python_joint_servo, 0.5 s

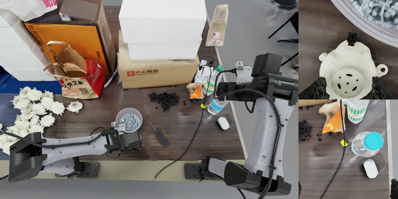R joints -14 78 98 -85 -7 -13, 274 -356 296, 44 1 -90, -1 -100 -1, 94. L joints -70 85 48 -50 -15 -78, 122 98 41, 25 4 -97, 14 -99 -1, 48. Camera -44 -37 858, 45 0 -89, 1 -100 0
right.servo_j([-0.248, 1.358, 1.716, -1.484, -0.116, -0.219])
right.gripper.move(0.094)
left.servo_j([-1.222, 1.487, 0.841, -0.874, -0.253, -1.365])
left.gripper.move(0.048)

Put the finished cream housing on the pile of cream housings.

left.gripper.move(0.000)
